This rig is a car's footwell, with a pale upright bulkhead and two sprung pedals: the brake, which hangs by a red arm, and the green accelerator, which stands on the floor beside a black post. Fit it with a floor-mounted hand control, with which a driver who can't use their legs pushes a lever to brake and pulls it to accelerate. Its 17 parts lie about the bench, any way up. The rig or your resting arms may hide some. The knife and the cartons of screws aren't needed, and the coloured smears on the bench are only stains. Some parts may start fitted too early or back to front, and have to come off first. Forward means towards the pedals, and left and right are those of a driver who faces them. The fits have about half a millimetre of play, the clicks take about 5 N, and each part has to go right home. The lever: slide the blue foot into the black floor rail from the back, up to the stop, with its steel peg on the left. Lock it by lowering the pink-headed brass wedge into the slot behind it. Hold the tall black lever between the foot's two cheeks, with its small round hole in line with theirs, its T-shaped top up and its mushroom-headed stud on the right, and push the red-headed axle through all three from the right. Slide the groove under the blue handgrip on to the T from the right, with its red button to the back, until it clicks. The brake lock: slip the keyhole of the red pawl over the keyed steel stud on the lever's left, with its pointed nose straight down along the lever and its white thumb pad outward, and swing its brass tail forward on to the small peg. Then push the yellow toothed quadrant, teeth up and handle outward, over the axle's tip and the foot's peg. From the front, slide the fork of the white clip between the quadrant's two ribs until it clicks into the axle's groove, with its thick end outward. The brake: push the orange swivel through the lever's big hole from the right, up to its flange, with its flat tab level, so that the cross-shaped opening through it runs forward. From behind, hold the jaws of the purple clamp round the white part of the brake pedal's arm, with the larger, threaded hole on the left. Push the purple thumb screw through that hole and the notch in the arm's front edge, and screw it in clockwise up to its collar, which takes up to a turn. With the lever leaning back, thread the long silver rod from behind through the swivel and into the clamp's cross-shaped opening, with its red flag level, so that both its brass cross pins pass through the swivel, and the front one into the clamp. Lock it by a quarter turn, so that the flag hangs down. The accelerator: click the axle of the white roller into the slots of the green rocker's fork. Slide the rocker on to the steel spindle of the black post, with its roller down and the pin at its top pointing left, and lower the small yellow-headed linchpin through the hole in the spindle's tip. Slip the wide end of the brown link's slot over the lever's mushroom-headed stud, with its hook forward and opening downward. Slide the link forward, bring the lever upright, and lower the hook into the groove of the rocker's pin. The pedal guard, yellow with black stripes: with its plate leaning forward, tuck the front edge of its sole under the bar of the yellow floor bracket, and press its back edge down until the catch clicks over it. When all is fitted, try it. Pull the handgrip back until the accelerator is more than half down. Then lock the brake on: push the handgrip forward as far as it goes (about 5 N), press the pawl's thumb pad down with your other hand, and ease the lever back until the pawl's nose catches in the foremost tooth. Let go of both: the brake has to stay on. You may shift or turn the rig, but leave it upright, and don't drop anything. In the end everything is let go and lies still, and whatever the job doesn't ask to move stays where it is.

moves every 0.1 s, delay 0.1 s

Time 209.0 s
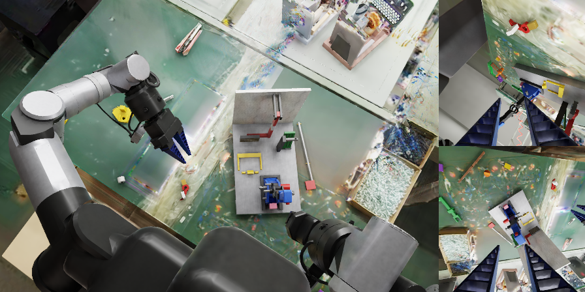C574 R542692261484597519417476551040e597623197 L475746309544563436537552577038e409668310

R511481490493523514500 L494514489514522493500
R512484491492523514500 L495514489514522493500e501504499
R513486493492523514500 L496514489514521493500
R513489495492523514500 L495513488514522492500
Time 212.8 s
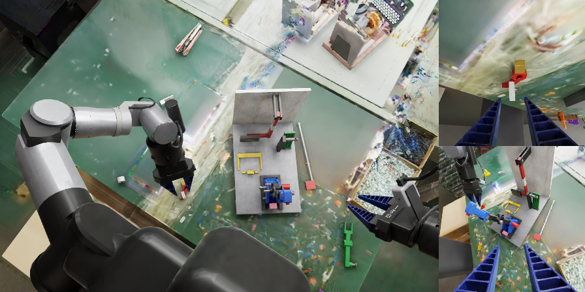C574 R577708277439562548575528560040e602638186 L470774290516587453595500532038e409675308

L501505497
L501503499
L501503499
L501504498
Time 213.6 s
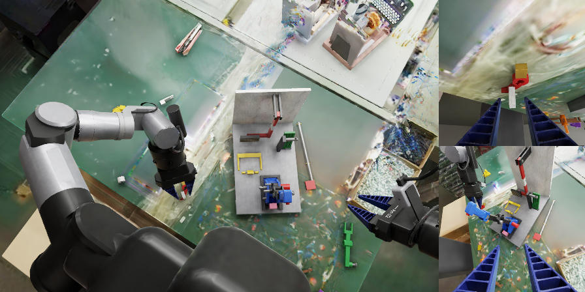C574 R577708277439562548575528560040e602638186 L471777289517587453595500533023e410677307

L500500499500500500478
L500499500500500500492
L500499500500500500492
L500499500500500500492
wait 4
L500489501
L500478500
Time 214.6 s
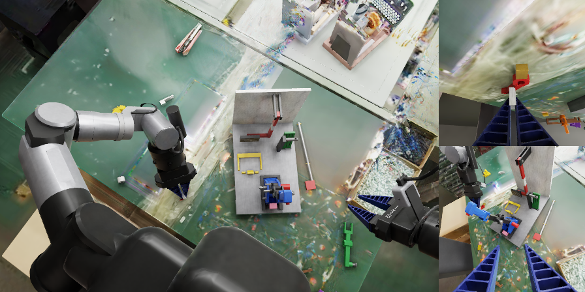C574 R577708277439562548575528560040e602638186 L470776288516587453594500533009e408675307

L502471505504504496492
L502469508507507492492
L504474513512511488492
L505480514515514485492
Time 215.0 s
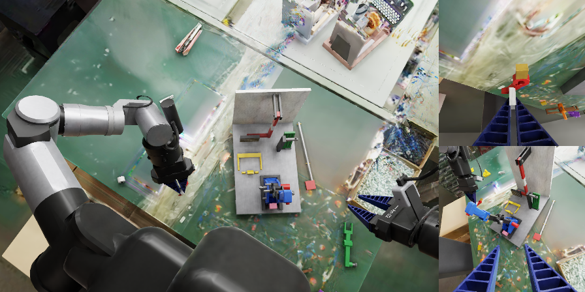C574 R577708277439562548575528560040e602638186 L471764292522589460596487523009e403667307

L507485511516516484492
L509487510516515484492
L512488508516515484492
L512489507516515484492
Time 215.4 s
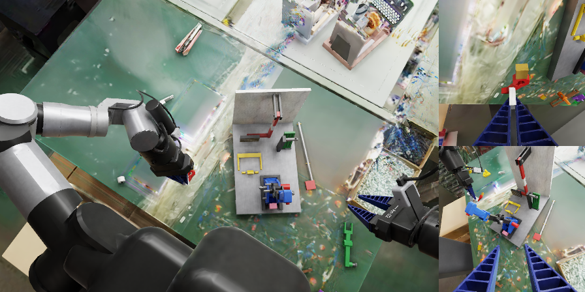C574 R577708277439562548575528560040e602638186 L475759298536590476592461495009e397659304

L515490504515515484492
L516492503515515485492
L519493501516515484492e492503492
L520494500516514484492e492507492
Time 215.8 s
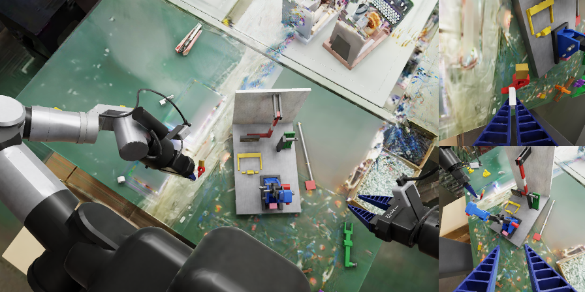C574 R577708277439562548575528560040e602638186 L482755300553583486575446463009e394657301

L523496497515514484492
L526497495515515484492
L528499493515515484492
L529501493516514484492
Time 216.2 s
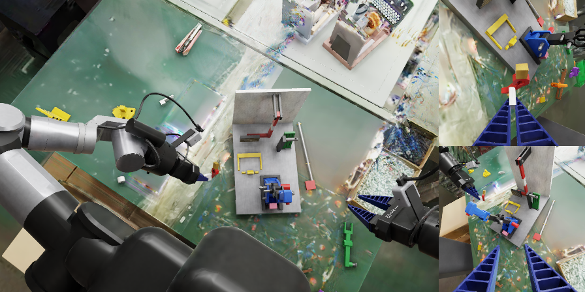C574 R577708277439562548575528560040e602638186 L493753298570571490549442435009e393663299

L530502491515514485492
L532503489515514485492
L534505488515513485492
L535506488514513485492
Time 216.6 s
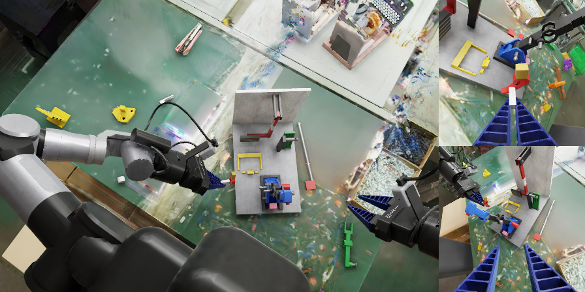C574 R577708277439562548575528560040e602638186 L506754293583555488520452414009e395676296

L533505490510510488492e511547480
L531504493507506491492e514538485
L525503496505504495492
L520502499503502498492
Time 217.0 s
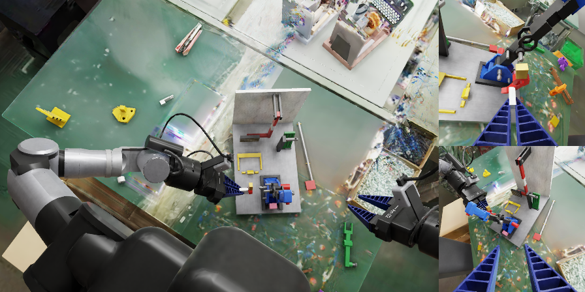C574 R577708277439562548575528560040e602638186 L519756289588545484503461408009e400690292

L516500501
L513499500
L507500500
L504499499
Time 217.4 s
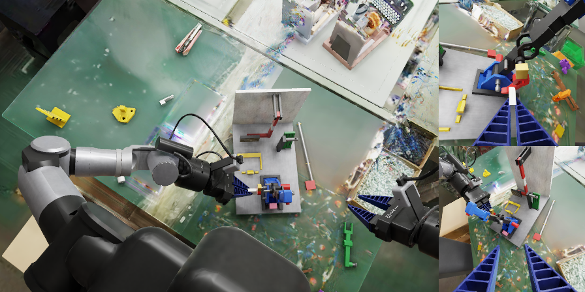C574 R577708277439562548575528560040e602638186 L524756289588545484502462407009e403692293

L501500500
hold
hold
hold
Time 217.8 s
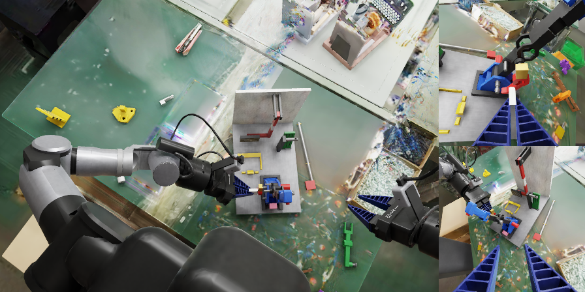C574 R577708277439562548575528560040e602638186 L524756289588545484502462407009e404692294

hold
L502500499
L502499499
L503499499
L504499500
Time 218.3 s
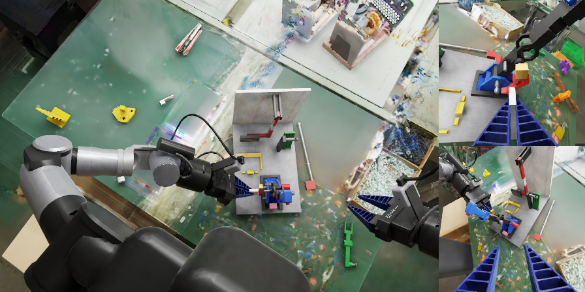C574 R577708277439562548575528560040e602638186 L524756289588545484502462408009e404693294

L503499500
L502499501
hold
hold
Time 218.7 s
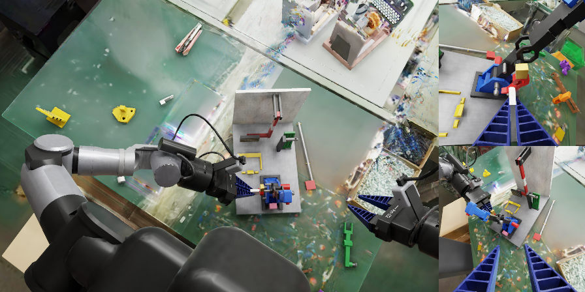C574 R577708277439562548575528560040e602638186 L525755289588545484502462407009e405693294

hold
L502499500
hold
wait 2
L501500500
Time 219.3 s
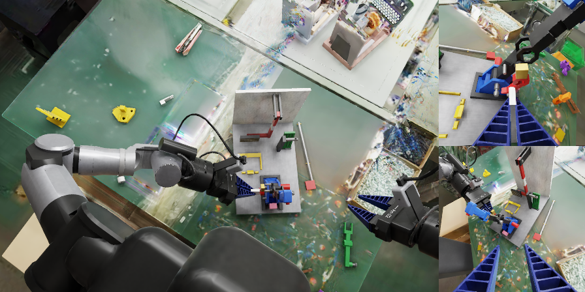C574 R577708277439562548575528560040e602638186 L525755289588545484502462407009e405693294

L502500500
L502500500
L503500500
L503500500
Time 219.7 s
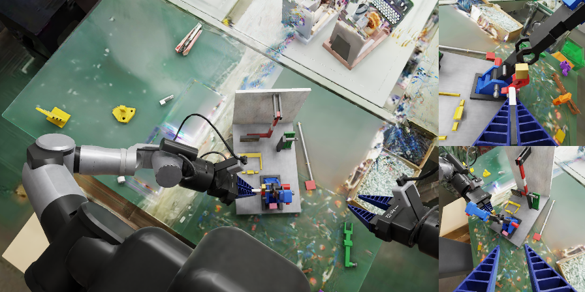C574 R577708277439562548575528560040e602638186 L526755289588545484502462407009e406693295

L503500500
L502500501
hold
hold
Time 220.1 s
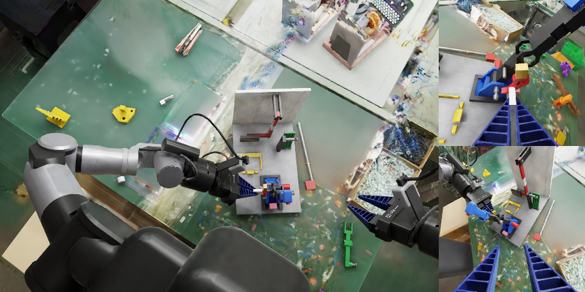C574 R577708277439562548575528560040e602638186 L527755289588545484502462408009e406693295

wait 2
L503500500
L505500500500500501492
L504499500
L503499499
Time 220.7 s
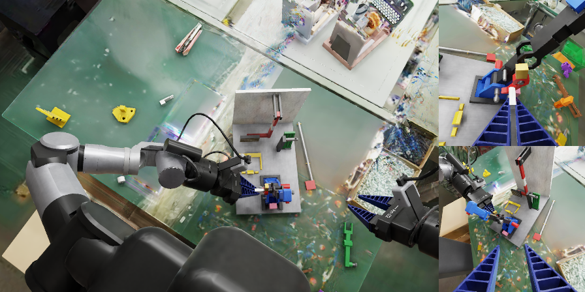C574 R577708277439562548575528560040e602638186 L528755289588545484503462407009e408693296

L504499499500500501492
L504499500
L503499500
hold
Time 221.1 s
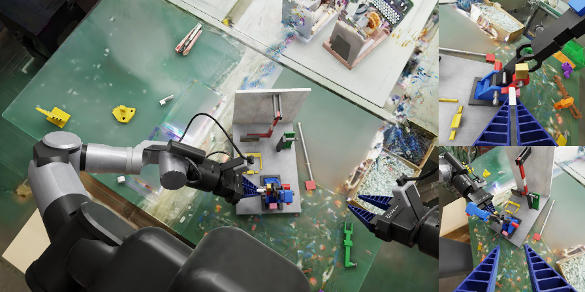C574 R577708277439562548575528560040e602638186 L530755289587546484503462407009e409694296

hold
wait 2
L501499499495500501492
L500499497490500502492
L500499497489500501492
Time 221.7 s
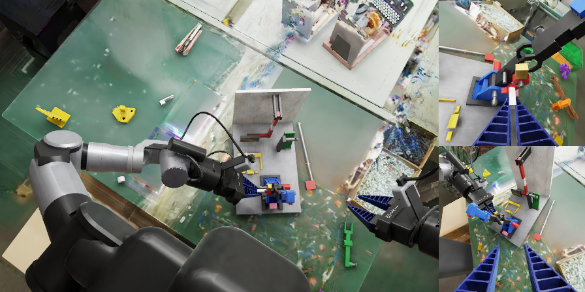C574 R577708277439562548575528560040e602638186 L530755288586546481504455411009e409694296

L500500497489500500492
L501500497489499499492
L501500497489499499492
L500500497488499499492
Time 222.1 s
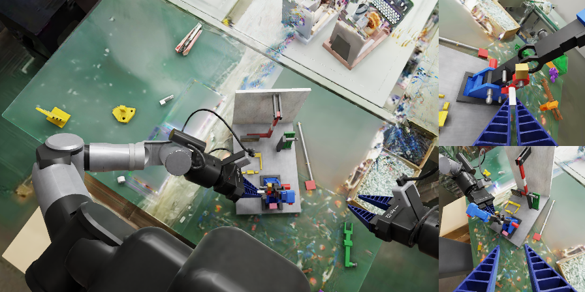C574 R577708277439562548575528560040e602638186 L530755287587543473504441419009e410697295

L500499497488499499492
L500499498488499499492
L500499498489500499492
L500499497489500500492
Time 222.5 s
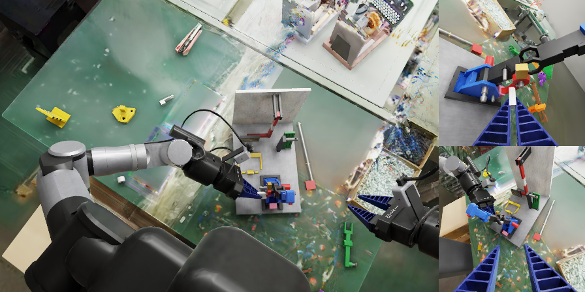C574 R577708277439562548575528560040e602638186 L530754286587536467504428430009e412700292

L500499497488499500492
L500499497488499499492
L500499498489500499492
L500499498489500499492
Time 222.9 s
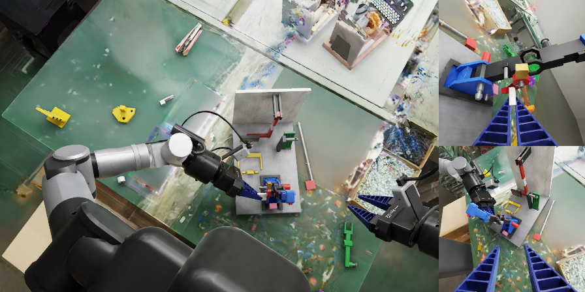C574 R577708277439562548575528560040e602638186 L530754284587530462504417444009e415703291

L501499498488500499492
L500498498488500499492
L500498498489499500492
L500498498489499500492
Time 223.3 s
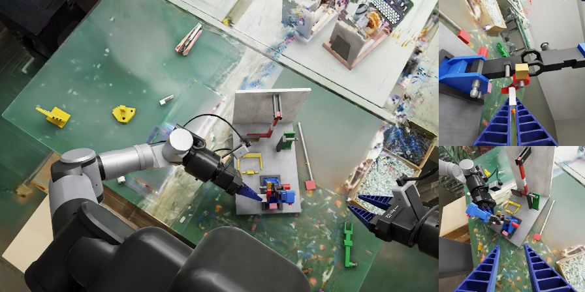C574 R577708277439562548575528560040e602638186 L530753283588523457503409459009e418706289

L500498498489500499492
L500498498488500499492
L501498498488500499492
L501498498489500499492
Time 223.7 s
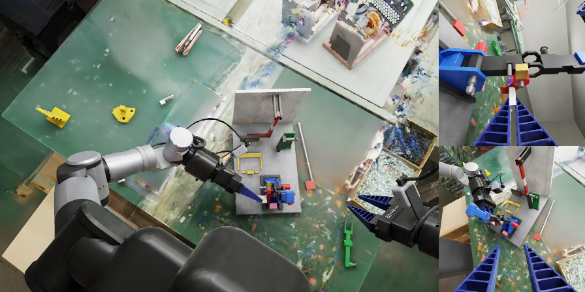C574 R577708277439562548575528560040e602638186 L530752282588514454502403475009e421708288

L500498498489499500492
L500498498488499500492
L500498498488500499492
L500499499494500499492
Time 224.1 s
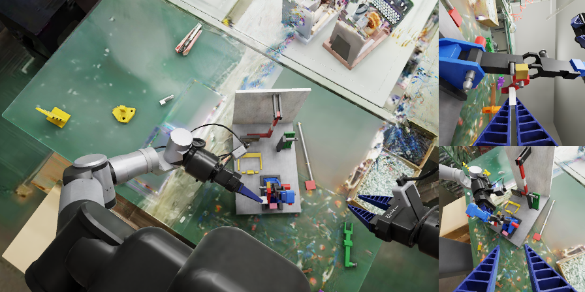C574 R577708277439562548575528560040e602638186 L530751282588506453502400492009e424709287

hold
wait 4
L500499500
L500499500500500500521
L500499500500500500521
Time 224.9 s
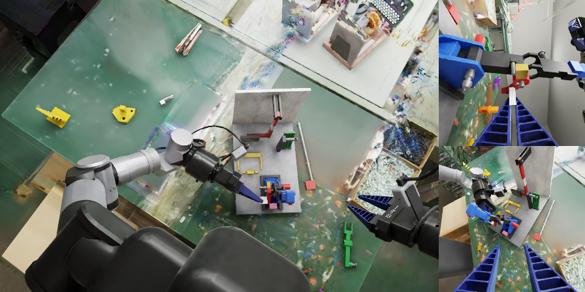C574 R577708277439562548575528560040e602638186 L530751281588505453502400493013e425710287

L500500500500500500515
hold
hold
hold
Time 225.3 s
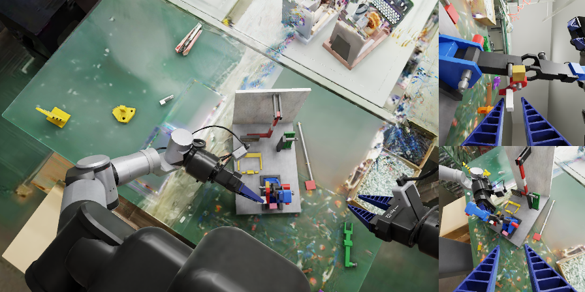C574 R577708277439562548575528560040e602638186 L530751281588505453501400493028e425710287

hold
L496501502
L493500504
L489500506
L487500507
L483500509
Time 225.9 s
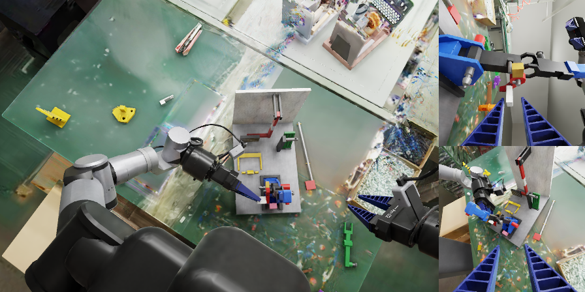C574 R577708277439562548575528560040e602638186 L527750283588505453501400493028e423709287

L480500510
L477502514501499504505
L476503517502498508505
L466503524504497513506
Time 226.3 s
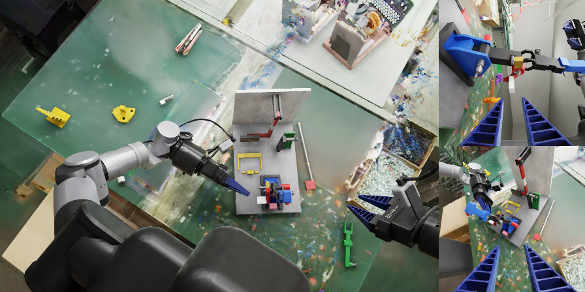C574 R577708277439562548575528560040e602638186 L518751289589510455507401492032e416704290

L457504529505497517500
L453505533505496519506
L453504532505496519500
L451504533506496519500e474466505
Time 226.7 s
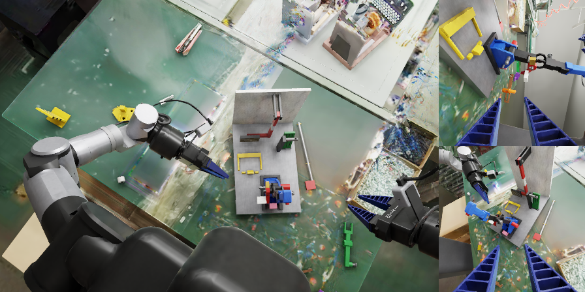C574 R577708277439562548575528560040e602638186 L499753303585537461534407486039e403691294

L451504533506496519500e479468504
L452503534505496518500
L452504534505496519500
L452504535506496519500
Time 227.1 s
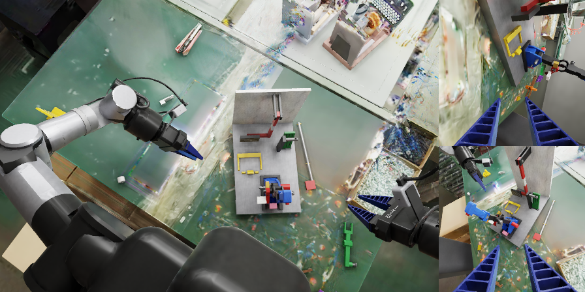C574 R577708277439562548575528560040e602638186 L479755318573562470559421482039e396677297

L451504535506496519500
L451504535505496519500
L451504534505496519500
L451503535505496519500
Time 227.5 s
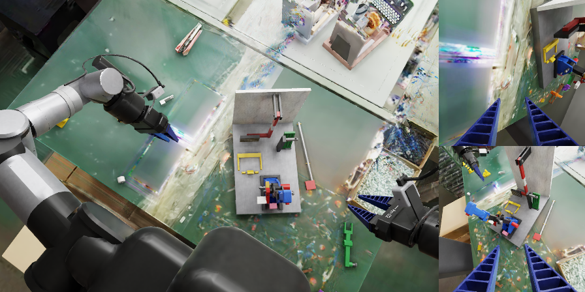C574 R577708277439562548575528560040e602638186 L459757332554582480579443480039e395667300

L451503535505496519500
L451503536506495519500
L451503536506495519500
L452502535505496519500e509504507
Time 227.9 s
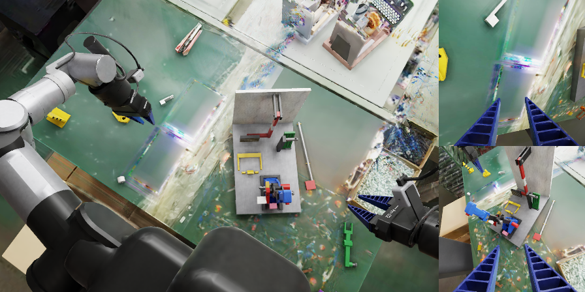C574 R577708277439562548575528560040e602638186 L438759347530595490593469482039e397663303

L453502534505496519500e511508508
L464502529504496514500
L470502524503496512500
L478506516502497509500
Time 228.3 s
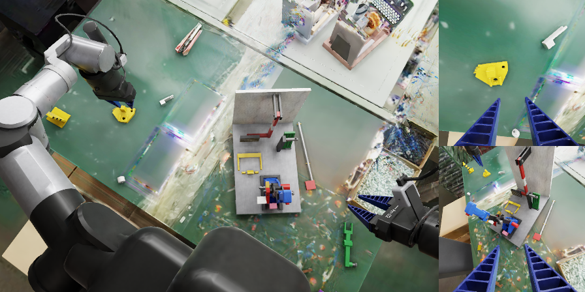C574 R577708277439562548575528560040e602638186 L421760360507600498599493486039e401665306

L484507512502498506500
L489509507501499504500
L493509505501500503500
L497505503
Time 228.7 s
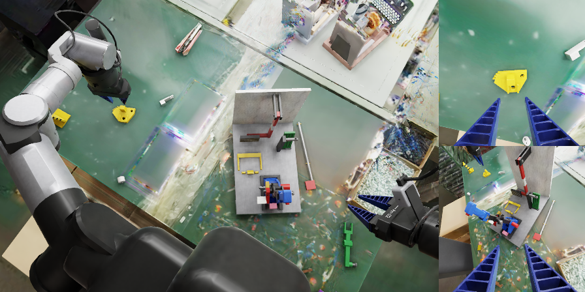C574 R577708277439562548575528560040e602638186 L416764363500600500599500488039e405667308

L499501502
hold
hold
hold
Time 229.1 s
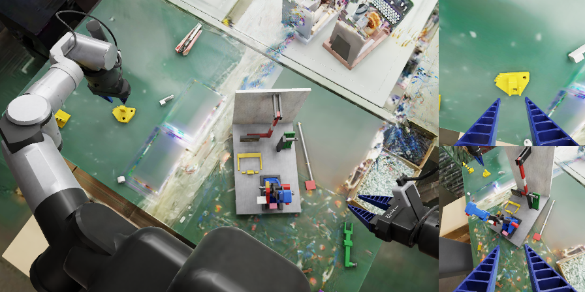C574 R577708277439562548575528560040e602638186 L416764364500600500599500487039e406669308

L500510499
L501520499
L500515499
L499512500
L500513501
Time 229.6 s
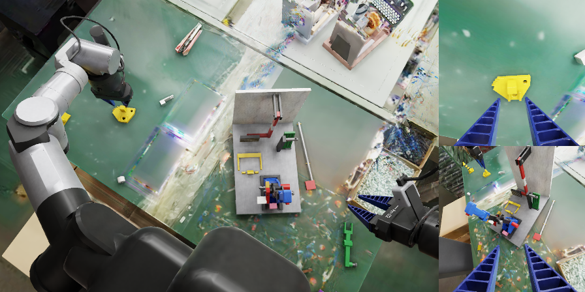C574 R577708277439562548575528560040e602638186 L416770364500600500599500487039e408672308

L501514499
L499507500
L500505501
L500506501
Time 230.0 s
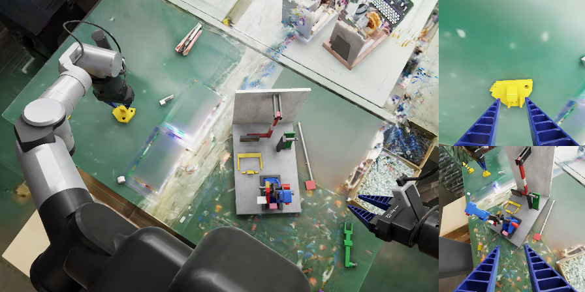C574 R577708277439562548575528560040e602638186 L417774363500600500599500487039e410675308

L500507500
L499506500
L500503501
L500503501
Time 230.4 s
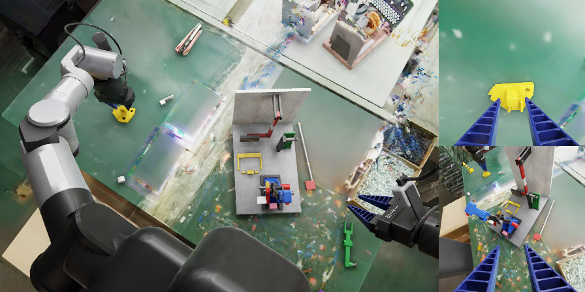C574 R577708277439562548575528560040e602638186 L417776363500600500599500487039e411676309

L500504501
L499505500
L500504501
L500502501501500500460
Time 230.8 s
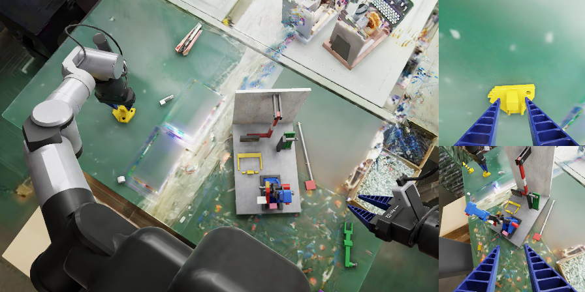C574 R577708277439562548575528560040e602638186 L416778363500600500599500487039e412677309

L500500501501500500460e496500498
L498500499500500500475
L499500499500500500485
L500500499500500500485
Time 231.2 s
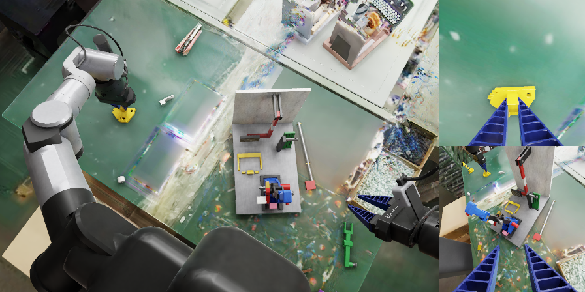C574 R577708277439562548575528560040e602638186 L417778364500600501599500487016e412678309

L499500500500499500485
L498500500
hold
hold
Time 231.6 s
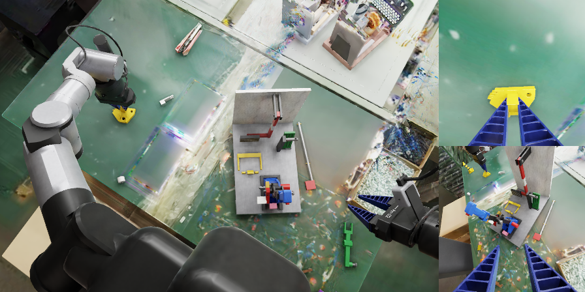C574 R577708277439562548575528560040e602638186 L417778363500600501599500487016e411676308

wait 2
L500488500
L501477499501501500490
L504477498502503500490
L506484495502504500490
L509490494504505499490
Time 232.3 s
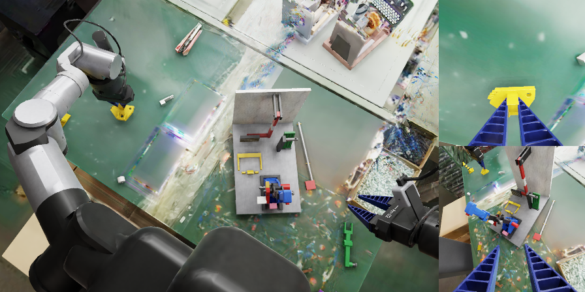C574 R577708277439562548575528560040e602638186 L418770363500600503599501485016e404670306

L510493493506506499490
L520496484511513500490
L530497478517519500490
L536499469518522499490
